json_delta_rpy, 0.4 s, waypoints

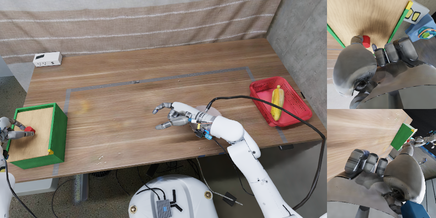R 444 40 175, -12 87 -48, -97 1 26, 70, tips -59 -123 235, -55 -206 235, -20 -143 134, 1 -143 131, 21 -149 124. L 510 556 140, 16 -16 -97, 63 77 -3, 36, tips -67 142 220, -66 187 220, -32 149 122, -11 150 120, 9 156 113. Camera 68 86 850, 53 -10 -84, -18 -98 0

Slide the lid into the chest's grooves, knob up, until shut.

{"right": {"position": {"x": 0.0, "y": 0.1, "z": -0.1}, "rotation": {"roll": -0.3, "pitch": 0.0, "yaw": 0.3}, "grip": 0.76, "thumb": {"thumb_x": -0.1, "thumb_y": -0.4, "thumb_z": 0.0}, "index": {"index_x": 0.4, "index_y": 1.1, "index_z": 0.1}, "ring": {"ring_x": -0.1, "ring_y": -0.1, "ring_z": -0.1}}, "left": {"position": {"x": 0.4, "y": 2.0, "z": 14.0}, "rotation": {"roll": 0.2, "pitch": -0.3, "yaw": 0.2}, "grip": 0.76, "thumb": {"thumb_x": -3.6, "thumb_y": -8.1, "thumb_z": 0.9}, "index": {"index_x": -4.3, "index_y": 11.3, "index_z": 0.9}, "little": {"little_x": -0.1, "little_y": 0.2, "little_z": -0.2}}}
